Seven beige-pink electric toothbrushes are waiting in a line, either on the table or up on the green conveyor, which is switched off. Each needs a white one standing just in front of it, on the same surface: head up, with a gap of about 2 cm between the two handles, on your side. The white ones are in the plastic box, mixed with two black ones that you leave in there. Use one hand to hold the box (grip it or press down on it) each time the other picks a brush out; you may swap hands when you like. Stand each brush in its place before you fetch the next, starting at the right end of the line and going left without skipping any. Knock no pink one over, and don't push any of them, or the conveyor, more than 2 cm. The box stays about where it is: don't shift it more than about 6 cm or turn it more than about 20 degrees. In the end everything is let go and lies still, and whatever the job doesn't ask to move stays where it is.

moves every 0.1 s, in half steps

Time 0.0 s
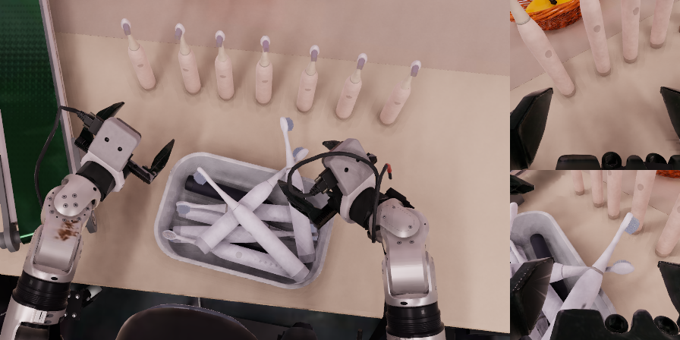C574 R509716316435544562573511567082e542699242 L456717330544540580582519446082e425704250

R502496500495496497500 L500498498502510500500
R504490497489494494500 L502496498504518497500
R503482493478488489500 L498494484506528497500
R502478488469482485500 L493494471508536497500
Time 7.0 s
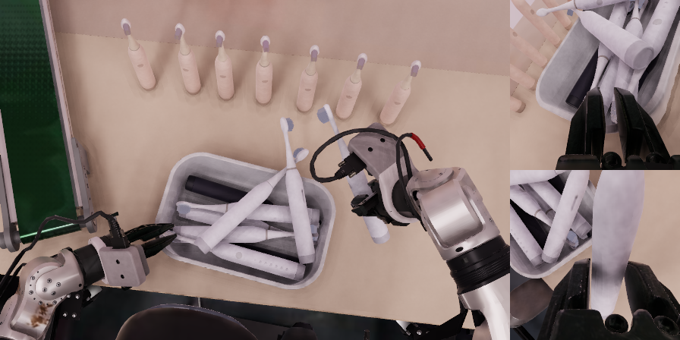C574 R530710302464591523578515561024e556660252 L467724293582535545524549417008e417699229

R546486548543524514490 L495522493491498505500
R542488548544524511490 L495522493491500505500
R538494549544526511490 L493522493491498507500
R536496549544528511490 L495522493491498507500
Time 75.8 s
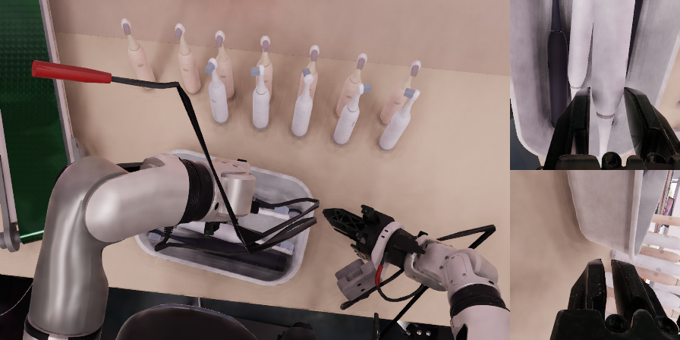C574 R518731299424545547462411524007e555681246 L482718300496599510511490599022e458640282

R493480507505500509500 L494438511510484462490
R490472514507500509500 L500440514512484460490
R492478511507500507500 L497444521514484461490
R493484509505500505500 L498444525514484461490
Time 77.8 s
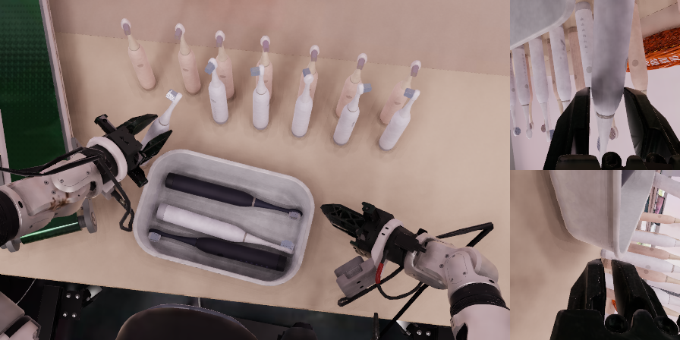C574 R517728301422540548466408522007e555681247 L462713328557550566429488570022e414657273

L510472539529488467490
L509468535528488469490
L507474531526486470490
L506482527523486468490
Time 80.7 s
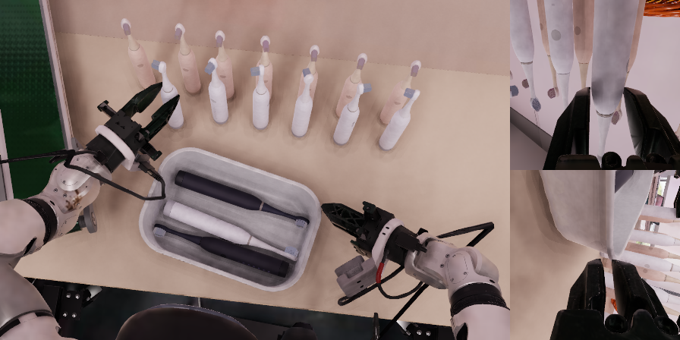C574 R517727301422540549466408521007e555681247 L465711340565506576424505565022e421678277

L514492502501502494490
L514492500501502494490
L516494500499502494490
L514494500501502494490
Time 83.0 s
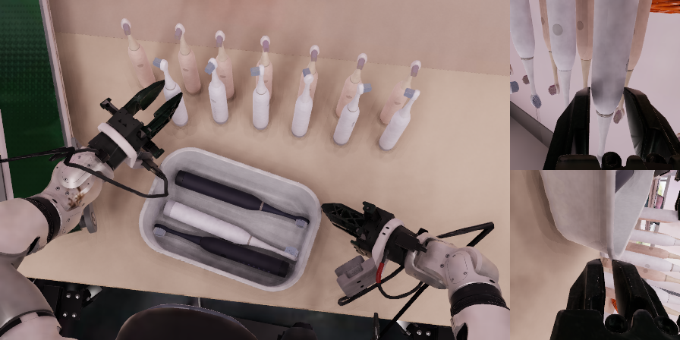C574 R517728301422540549466408521007e555681247 L466710340568503573426506567022e423679278

L515500508500528500490
L516504514500532500490
L507510519502526500490
L501518518500520500490
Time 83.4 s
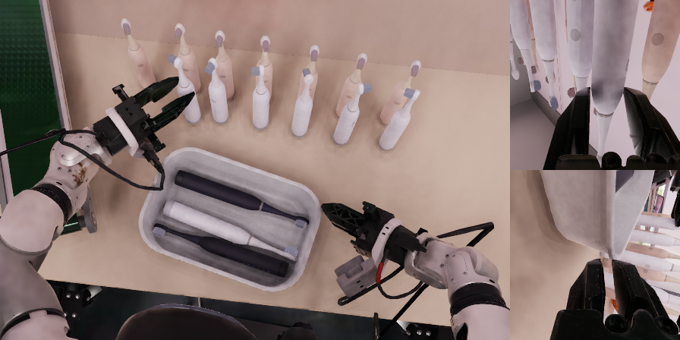C574 R517728301422540549466408521008e555681247 L471710341581502559441506581022e428683279

L494522513500510502490
L491526507
L492526499
L493526497
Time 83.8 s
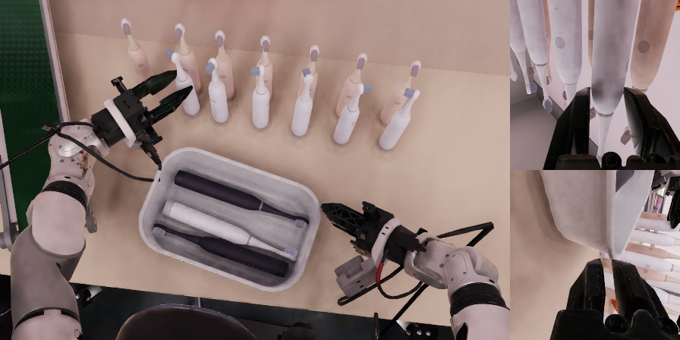C574 R517728301422540549466408521008e555681247 L470712344582501557443505582022e435689279

L499520492494502503520
L501508496496502501520
L503508495496504501516
L495492507
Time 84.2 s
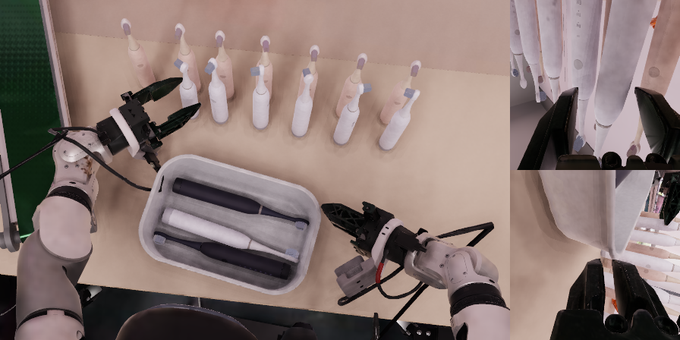C574 R517728301422540549466408521008e555681247 L471716341584504554445508583041e437690278

L491488509506496501500
L493490507
L495492505
L496494503498500502500
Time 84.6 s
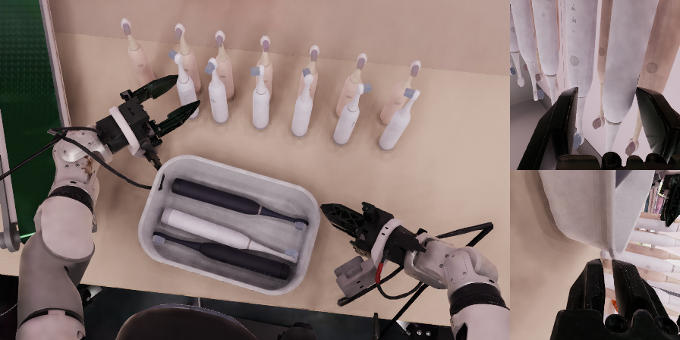C574 R516728301422540548466408522008e555681247 L471715342583503556444508583041e436690278

L494494501496498503500
L495492497486498502500
R500498502 L497490494480496501500
R503490504 L499490492468492505500
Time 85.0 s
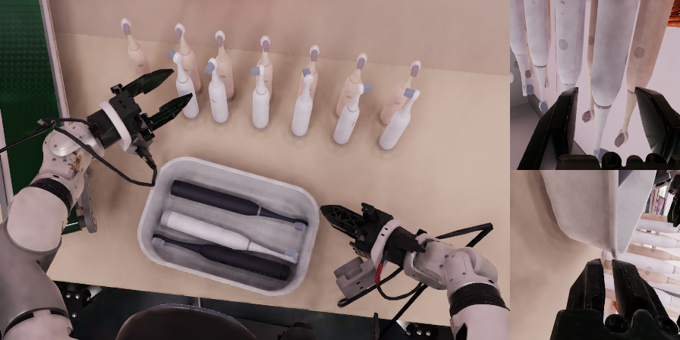C574 R516728300422541548466409522008e555680246 L468712343581509558441513580041e428682279

R505484503 L498496488462488506500
R505470505 L496496484457486509500
R503458508502506502500 L495496483457486509500
R497454507502508502500 L493496481457484511500
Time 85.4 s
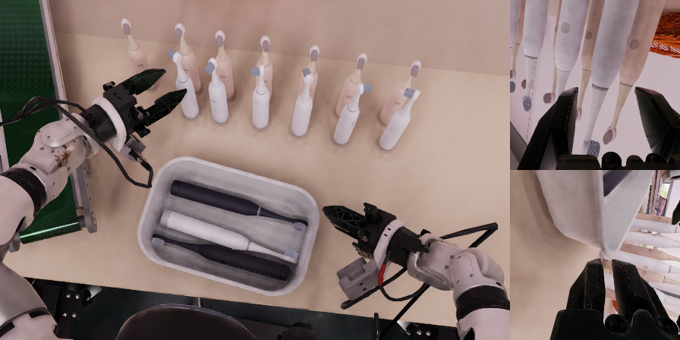C574 R517725299423542547464409523008e557678245 L466710342574527562432526569041e420669279

R489456508503510504500 L493496479457482511500
R483466507503512504500 L494494477459480512500
R481474505505512503500 L494494477459480512500
R483482507505510503500 L496496474461480512500
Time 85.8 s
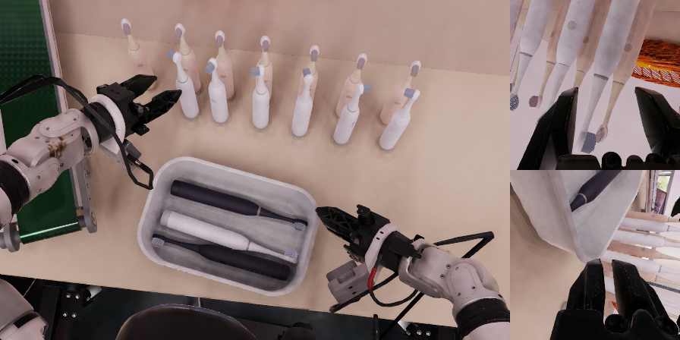C574 R514721298425542551466409525008e559676241 L464707339563547562422533553041e417659277

R485486508505508503500 L496496474462478514500
R493488509504508501500 L497498470464476516500
R497490507502506502500 L499498470466476515500
R501488508 L503498467470476513500
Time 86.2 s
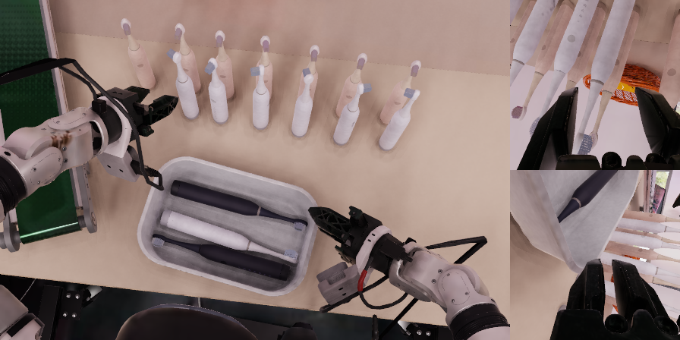C574 R511721298426542552467409525008e559676240 L462707335547566559412533534041e417654276

R504490510 L507496469472474512500
R505492509 L513498466474474514500
R505492509 L517500463474474514500
R505492509 L520504460474474514496
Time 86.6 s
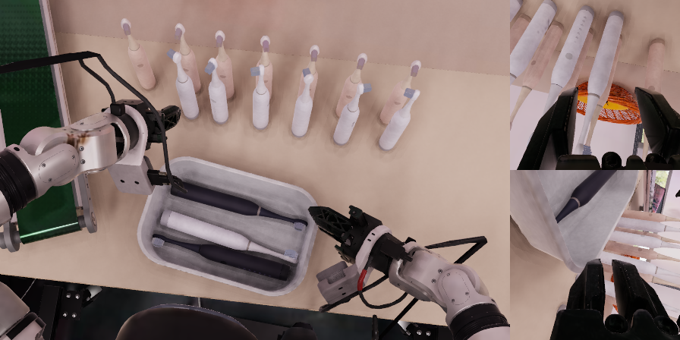C574 R511721299426541553467409525008e559676240 L463707329530579554405527513041e419651277

R505492507 L520504460476472514500
R503494506 L522506462478470514500
R503498504 L524508460480470513500e525510520
L526512460482468513500e530514524
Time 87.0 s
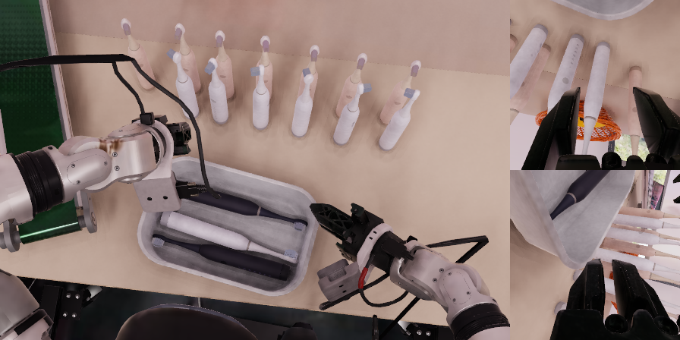C574 R512720299426541554468409525008e559676240 L466710322512588546402517492038e424651280

L526512460483466511500
L526512462483466511500
L524518460484464513500
L522522460484462513495
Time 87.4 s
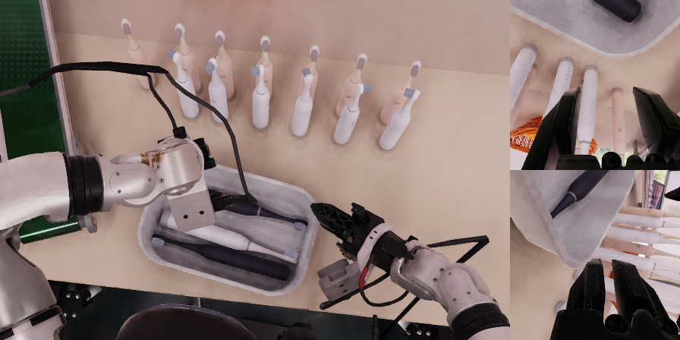C574 R512720299426541554468409525008e559676240 L470714315495593537404506472037e432653285

L522524460485462510495
L519524463485460508500
L519524465487458508500
L519524467487456508500
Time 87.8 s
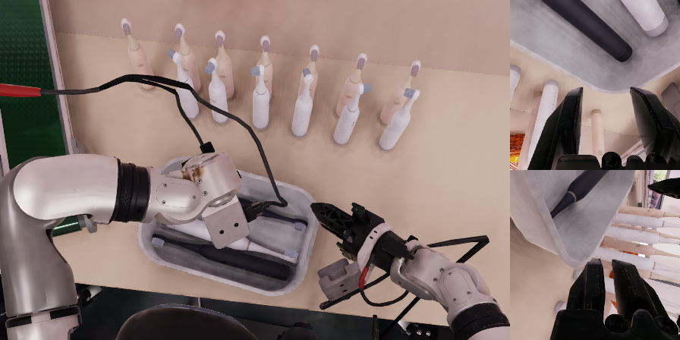C574 R512720299426541554468409525008e559676240 L474719308481595526413496451034e442657288

L517524467489456508500
L515522469489454506500
L514520472491456505500e548508499
L509512482494470501500e534496499
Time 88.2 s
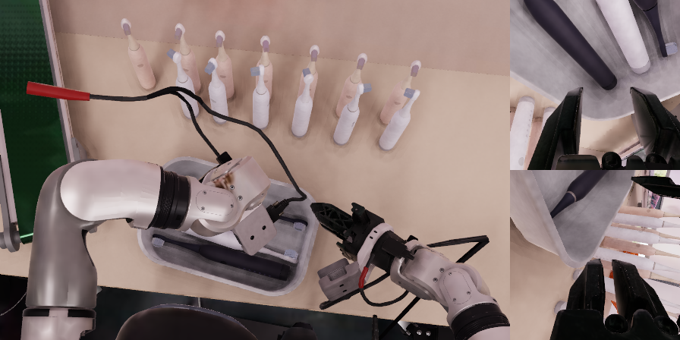C574 R512720300426541554468409525008e559676240 L477724303471595514428488432034e451661289

L504512485492470503500
L504514485492468501500
L508512485494472501500
L506510485494472499495
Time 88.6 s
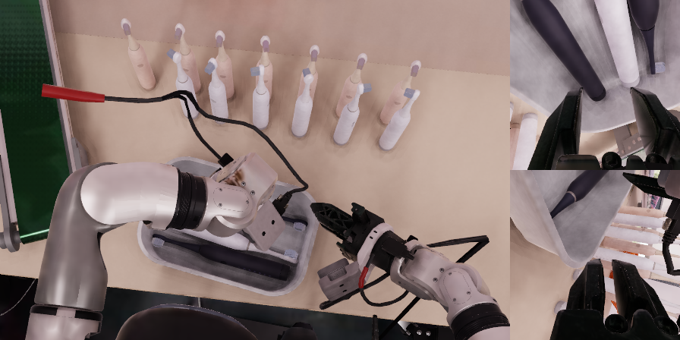C574 R512720300426541554468409525008e559676240 L477726301467594506441485421033e456662288

L508510487494472499495
L508510487494472499500e520502497
L508508487494472499500e518500497
L504510487494472499500
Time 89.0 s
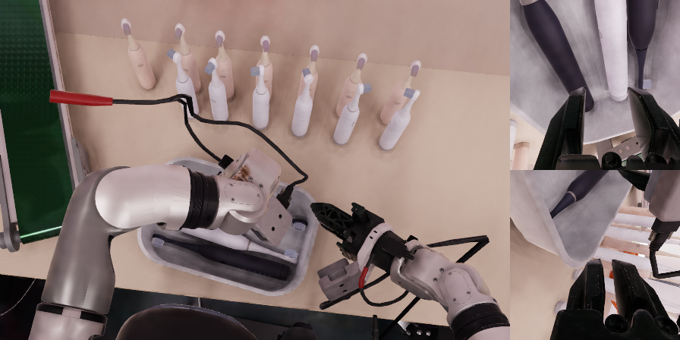C574 R512720300426541554468409525008e559676240 L478728299466594498455482412029e459663288

L501508492496478499500
L503506493497486496500
L505500495497494496500
L505500495
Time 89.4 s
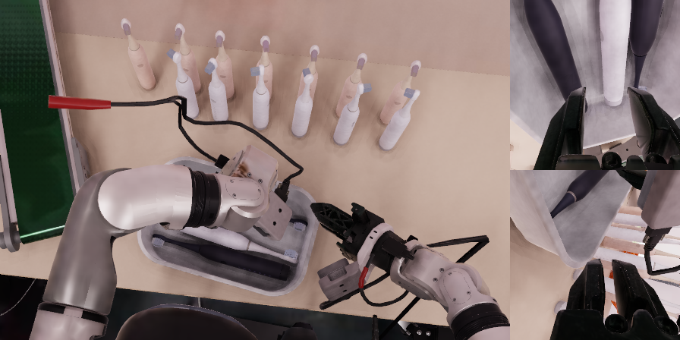C574 R512720299426541554468409525008e559676240 L478729299467594494463481409029e459665287

L506500497
L505500495
L505500495
L503498495
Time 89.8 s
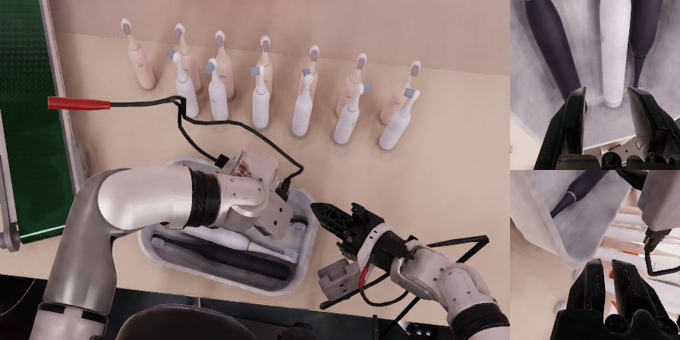C574 R512720299426541554468409525008e559676240 L478729298468594493463481409029e459665287

hold
hold
hold
hold
R498508498500496500500 L492510499505498503500
